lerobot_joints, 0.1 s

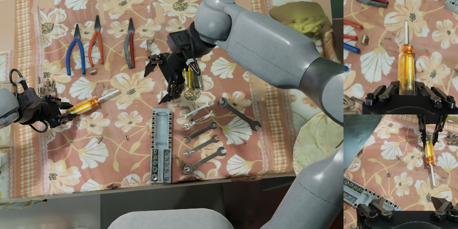R joints 61 62 -108 86 70 1 -62, 450 -5 153, -24 49 -84, 90 43 0, 89. L joints -73 -47 145 -106 -82 1 22, 432 237 26, 21 -46 -87, -91 -42 1, 28. Camera 112 -40 1167, 25 -1 -97, -5 -100 0
{"right_j1.pos": 61.3, "right_j2.pos": 62.0, "right_j3.pos": -108.3, "right_j4.pos": 86.1, "right_j5.pos": 70.0, "right_j6.pos": 1.4, "right_j7.pos": -62.0, "right_grip.pos": 99, "left_j1.pos": -72.9, "left_j2.pos": -47.1, "left_j3.pos": 145.3, "left_j4.pos": -106.1, "left_j5.pos": -81.6, "left_j6.pos": 1.0, "left_j7.pos": 21.9, "left_grip.pos": 32}

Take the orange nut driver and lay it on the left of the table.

{"right_j1.pos": 61.3, "right_j2.pos": 62.0, "right_j3.pos": -108.3, "right_j4.pos": 86.1, "right_j5.pos": 70.0, "right_j6.pos": 1.4, "right_j7.pos": -62.0, "right_grip.pos": 100, "left_j1.pos": -71.7, "left_j2.pos": -46.8, "left_j3.pos": 145.3, "left_j4.pos": -105.2, "left_j5.pos": -81.5, "left_j6.pos": 0.5, "left_j7.pos": 21.5, "left_grip.pos": 67}
